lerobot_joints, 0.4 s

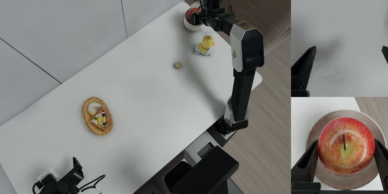R joints -25 126 -93 10 2 1, 499 -564 63, 65 -29 -70, -41 -91 -1, 70. L joints -9 75 -48 16 9 -8, 298 316 132, 71 3 -71, 4 -100 0, 91. Camera 173 33 839, 20 -16 -97, -63 -77 0
{"right_j1.pos": -24.9, "right_j2.pos": 126.4, "right_j3.pos": -93.3, "right_j4.pos": 10.0, "right_j5.pos": 1.6, "right_j6.pos": 0.7, "right_grip.pos": 76, "left_j1.pos": -8.8, "left_j2.pos": 75.0, "left_j3.pos": -47.8, "left_j4.pos": 16.0, "left_j5.pos": 8.9, "left_j6.pos": -7.6, "left_grip.pos": 99}

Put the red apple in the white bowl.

{"right_j1.pos": -24.9, "right_j2.pos": 126.6, "right_j3.pos": -92.8, "right_j4.pos": 9.4, "right_j5.pos": 1.6, "right_j6.pos": 0.7, "right_grip.pos": 92, "left_j1.pos": -8.8, "left_j2.pos": 75.0, "left_j3.pos": -47.8, "left_j4.pos": 16.0, "left_j5.pos": 8.9, "left_j6.pos": -7.6, "left_grip.pos": 100}
